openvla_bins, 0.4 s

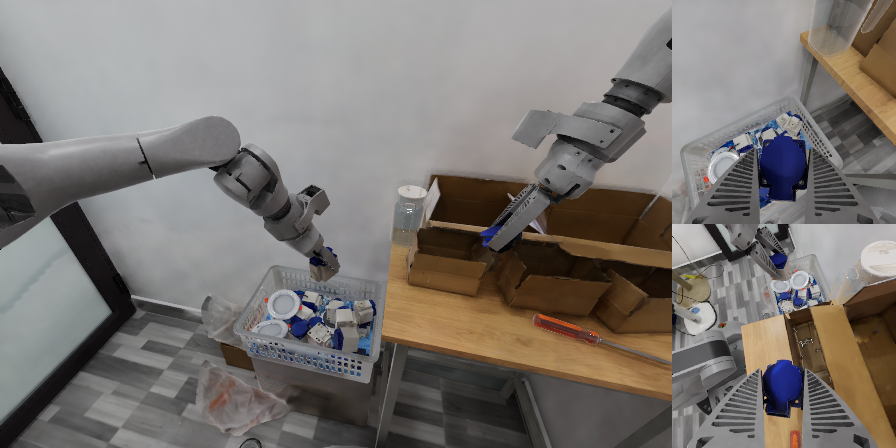R 299 22 503, -41 76 51, 45 -32 83, 52. L -29 94 696, 33 52 79, 75 37 -55, 66. Base. Camera 470, 0 -84 -54

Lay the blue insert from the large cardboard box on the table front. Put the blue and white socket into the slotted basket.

131 169 118 124 121 126 100 103 146 195 125 68 86 129 128 128 128
